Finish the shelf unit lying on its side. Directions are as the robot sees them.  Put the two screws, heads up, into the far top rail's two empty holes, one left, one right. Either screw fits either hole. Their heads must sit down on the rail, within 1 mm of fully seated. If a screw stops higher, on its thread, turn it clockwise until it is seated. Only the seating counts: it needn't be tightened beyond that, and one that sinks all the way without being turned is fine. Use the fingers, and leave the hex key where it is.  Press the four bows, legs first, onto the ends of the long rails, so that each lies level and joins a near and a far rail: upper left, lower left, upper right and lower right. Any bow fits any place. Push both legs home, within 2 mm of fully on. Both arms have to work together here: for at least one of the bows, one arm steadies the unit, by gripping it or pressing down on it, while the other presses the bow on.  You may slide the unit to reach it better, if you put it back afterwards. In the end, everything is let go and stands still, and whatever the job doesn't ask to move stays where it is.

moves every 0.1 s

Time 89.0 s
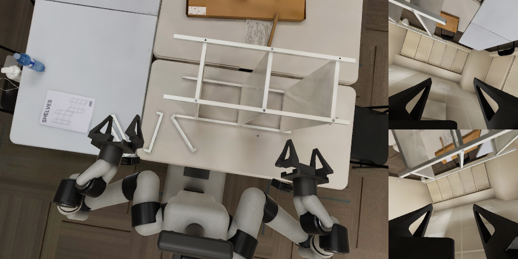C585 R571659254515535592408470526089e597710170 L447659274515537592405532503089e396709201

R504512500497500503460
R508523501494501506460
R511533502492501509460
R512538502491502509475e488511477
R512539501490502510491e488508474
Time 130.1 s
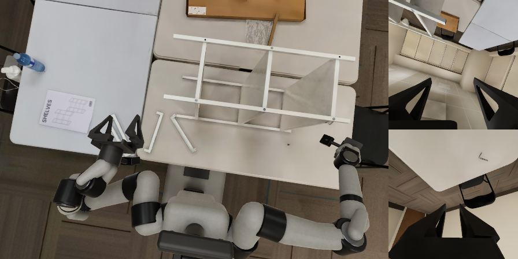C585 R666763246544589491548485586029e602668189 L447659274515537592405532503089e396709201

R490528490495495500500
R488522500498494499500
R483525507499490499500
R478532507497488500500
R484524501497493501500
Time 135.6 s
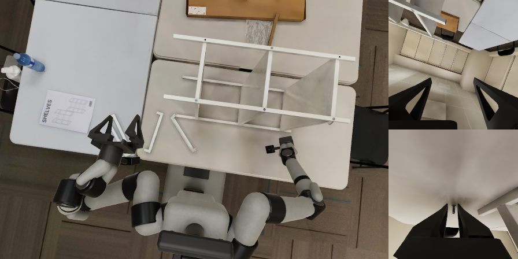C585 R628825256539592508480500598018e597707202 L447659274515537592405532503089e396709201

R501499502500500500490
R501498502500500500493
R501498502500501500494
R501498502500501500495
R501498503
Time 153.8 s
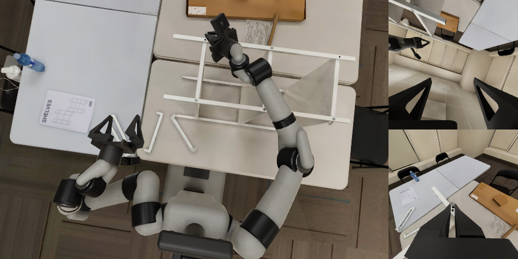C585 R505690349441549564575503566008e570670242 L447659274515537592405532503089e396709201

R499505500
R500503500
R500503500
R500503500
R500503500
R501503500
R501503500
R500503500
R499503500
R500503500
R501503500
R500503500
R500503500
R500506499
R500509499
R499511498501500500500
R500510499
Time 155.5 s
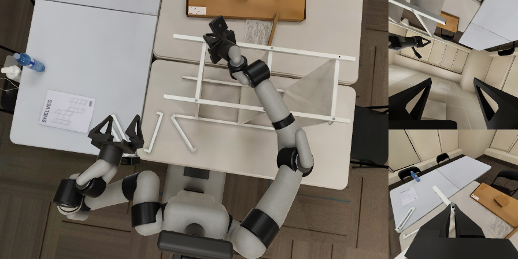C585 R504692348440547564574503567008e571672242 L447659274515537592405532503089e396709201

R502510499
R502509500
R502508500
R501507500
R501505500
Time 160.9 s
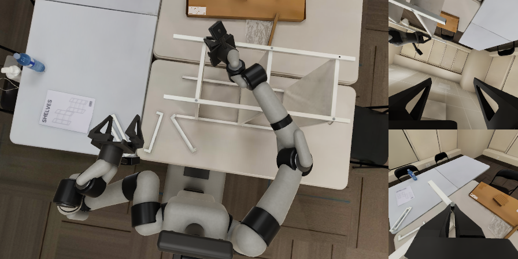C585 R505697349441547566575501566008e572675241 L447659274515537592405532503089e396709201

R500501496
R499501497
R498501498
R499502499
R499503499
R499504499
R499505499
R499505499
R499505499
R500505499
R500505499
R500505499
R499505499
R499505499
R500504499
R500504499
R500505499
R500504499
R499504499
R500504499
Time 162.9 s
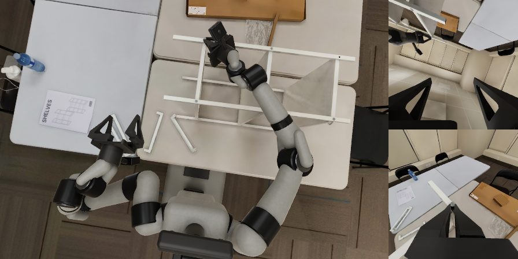C585 R504697348441547566575501566008e572675241 L447659274515537592405532503089e396709201

R500504499499500500517
R500504499499500500517
R500504499499500500512
R502504500
R502504500
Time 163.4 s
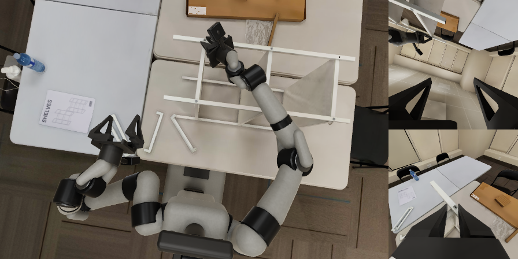C585 R503697348440547565574502567023e572675241 L447659274515537592405532503089e396709201

R502504500
R502504500
R502504500
R502504500
R502504500
R502504500
R502504500
R502504500
R502504500
R502504500
R502504500
R502504500
R502504500
R502504500
R502504500
R504498499499501500507 L499510508499502498460
R505492498499501500507 L498520517497504497460
R507483497 L496529522496504497469
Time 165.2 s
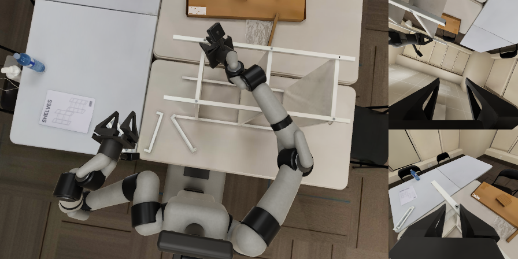C585 R503697347440548564574503567030e573675241 L447664278519538590407535505049e396711200

R510474497 L496529522496504497490
R509467497 L496530522496504497500e500505487
R506470499 L497521514497502498500e499500487
R501476501503500500500 L497523513496502500500
R501485502 L496526517496503501500
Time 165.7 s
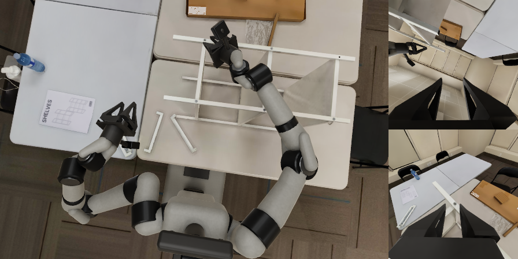C585 R506693345441550564575503566030e574672240 L445676287526543587408539508044e397714196

R500487502 L496532520495504500500
R500487502 L496521513497502500500
R500487502 L496521512497502501500e497494494
R500487502 L495526514496503502500e496492495
R500487502 L494536517494503502500
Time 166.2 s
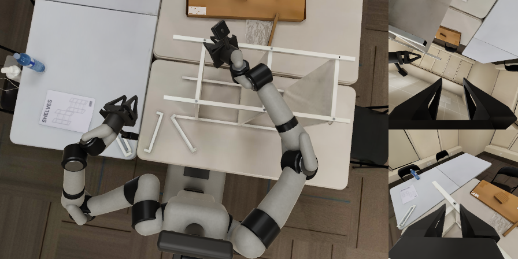C585 R506693345441550564575503566030e574672240 L443689295529548582408539510044e396713196

R500487502 L497525511496502502500
R500489501 L496523510496501503500
R500494501 L495528512496502504500
R500497500 L494535514494503504500
R500497500 L496524508496502503500
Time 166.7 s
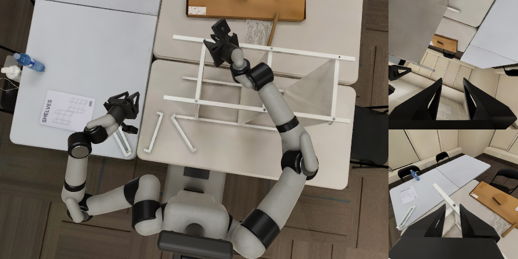C585 R506690345441549564575503566030e574671240 L441703301529556577407535510044e395712197

R500497500 L496523508496501504500
R499497500 L495530510496502505500
R499497500 L494538511494502506500
R499497500 L495524506496501504500
R499497500 L495523505496501504500
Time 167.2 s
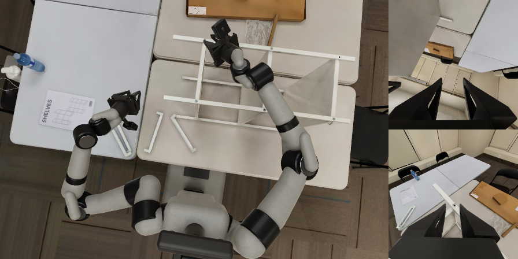C585 R506690345441549564575503566030e574671240 L438716306526563573405529509044e394711199

R500497500 L493530507496502506500
R500498500 L492539508494502507500
L496526504496501505500
L495524504497501505500
L493530504497501507500
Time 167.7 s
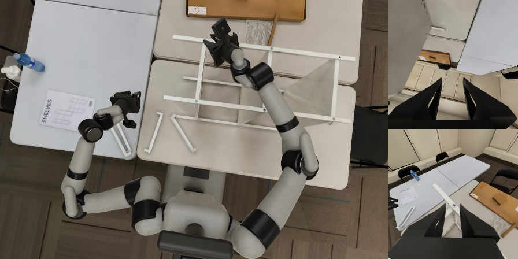C585 R506690345441549565575503566030e574671240 L435730309521570568402519510044e393708201

L492538505495501508500
L495526503496500505500
L494524503497500505500
L492529502497501507500e500501505
L491538501495501508500e499500507
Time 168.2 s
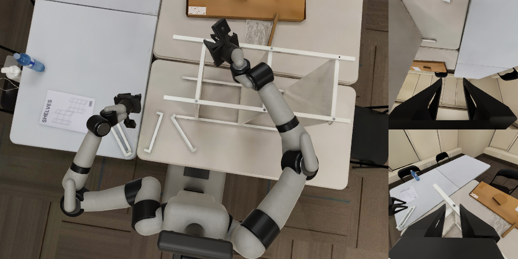C585 R506690345441549565575503566030e574671240 L431748309513578561401509510044e392707203

L495521501498501505500
L495517502499501506500
L493527501498501508500
L492537497495502509500
L494527496496501506500
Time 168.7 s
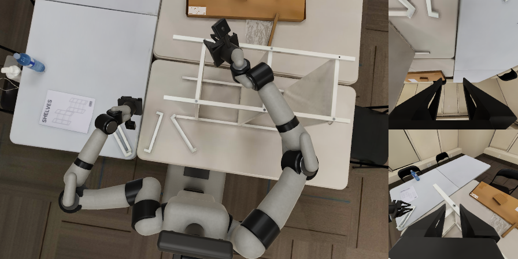C585 R506690345441549565575503566030e574671240 L428761308505582557401498512044e391705206

L494523497498501506500
L493529496498501508500
L492538492495501509500
L493527493496501506500
L492522495498501507500
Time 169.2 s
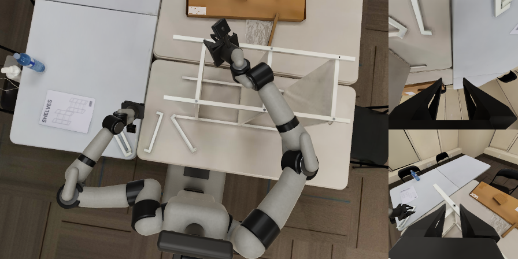C585 R506690345441549565575503566030e574671240 L426774306497585552402488514044e391702210

L492528492497502508500
L491536487495502509500
L493526490496501506500
L494522490497501506500
L493526487497502507500
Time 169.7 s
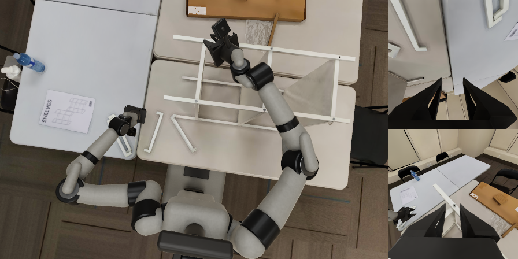C585 R506690345441549565575503566030e574671240 L423787301489587547404478518044e392699214

L493532483496502508500
L495525484496501505500e502478522
L496521484497502504500e502477522
L499512491499503505500e504481520
L499511495500504506500
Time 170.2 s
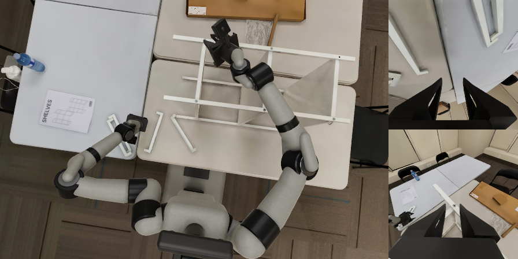C585 R506690345441549565575503566030e574671240 L420800291482590541407472522044e392694221

L499515488498502504500
L499523471495501501500
L501520470495501499500e500499500
L504519469496501499500e500499501
L504510481498502500500
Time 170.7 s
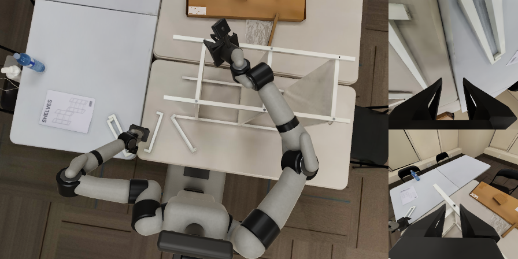C585 R506690345441549565575503566030e574671240 L420811277481592534408472527044e393694222

L508503485500502497500
L509504476499501495500
L514506470498501492500
L511501486500501494500
L511494489502502494500
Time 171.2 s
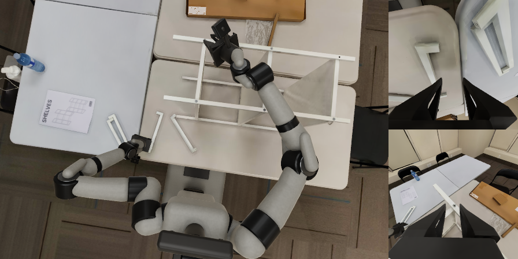C585 R506690345441549565575503566030e574671240 L425814265490594531406480528044e392692221

L515491485502502491500
L515494475499502490500
L511495484501501493500
L509494489502501494500
L510494491502501494500
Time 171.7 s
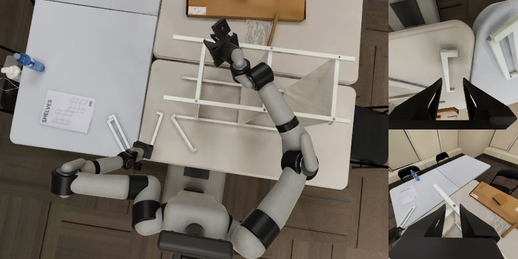C585 R506690345441549565575503566030e574671240 L431811256502595532405492529044e394685225

L508494492501501495500e500495497
L507495494501501496500e499497495
L506496500502500497500
L505500503
L505503504
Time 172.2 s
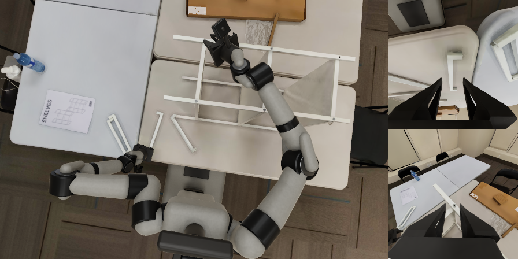C585 R506690345441549565575503566030e574671240 L433810253507594533404497529044e394684224

L503505504
L501506502
L499507499
L500505499
L500502499e498504494
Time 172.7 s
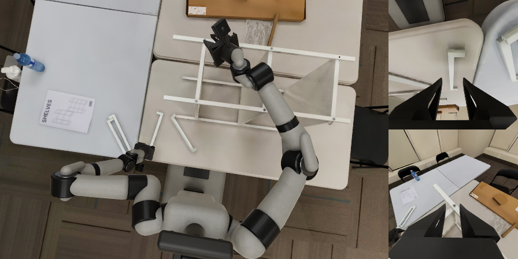C585 R506690345441549565575503566030e574671240 L434812254508594534404498529044e393687222

hold
hold
L500499504
L500500503
hold
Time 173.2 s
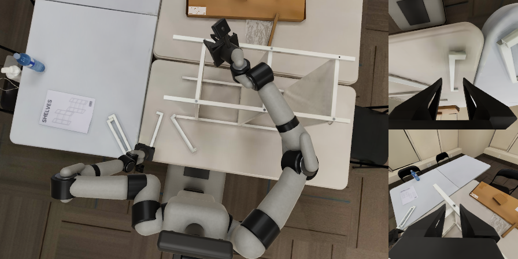C585 R506690345441549565575503566030e574671240 L434812253508594534404498529044e392689220

hold
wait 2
L502510505500501499500
L503518508
L504518505
L506518496498498498500
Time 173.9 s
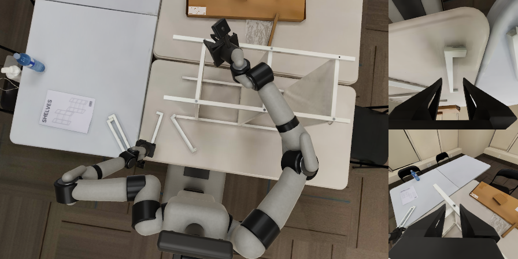C585 R506690345441549565575503566030e574671240 L434817258509593535405497530044e391696215

L504515499
L503512502
L503510500
L503508498
L503507499
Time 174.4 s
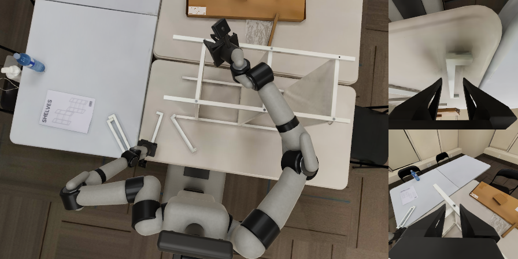C585 R506690345441549565575503566030e574671240 L435823259509593534404498530044e391706208

L502506500
L503507500
L502505499
L502504499e502503500
L501504500e502503501
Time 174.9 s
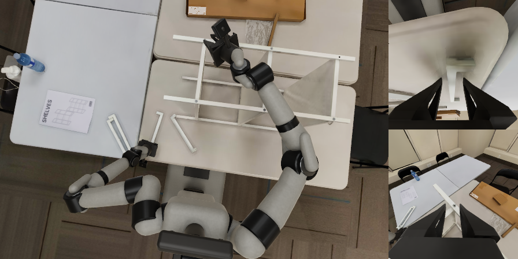C585 R506690345441549565575503566030e574671240 L435826258509594533405499530044e392710205

L502501503500500499460
L502498506501500499460
L501499502501500499471
L501499501501500499487
L501500500500500500487
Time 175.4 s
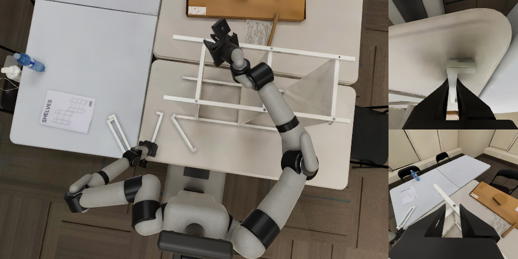C585 R506690345441549565575503566030e574671240 L436826258510594533405499530014e393710205

L501499502501500500487
hold
hold
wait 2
R508500493502496500516 L501494500
R516500486503492499516 L501489501
